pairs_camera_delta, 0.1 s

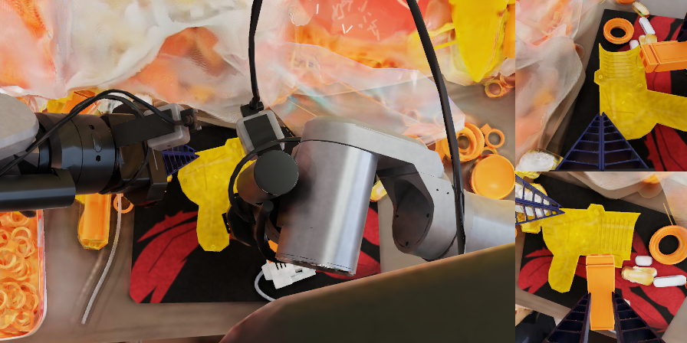R 13 52 845, -20 6 98, 93 -31 21, 28. L -83 -21 891, 68 -3 74, 23 96 -17, 2. Camera 915, 0 -17 -98

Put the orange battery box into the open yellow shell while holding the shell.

R: position x=-19 y=-7 z=+2 rotation rx=-0.1 ry=-0.3 rz=+2.9 grip=-28 | L: position x=-1 y=+0 z=+5 rotation rx=+0.2 ry=+0.0 rz=+0.0 grip=-2
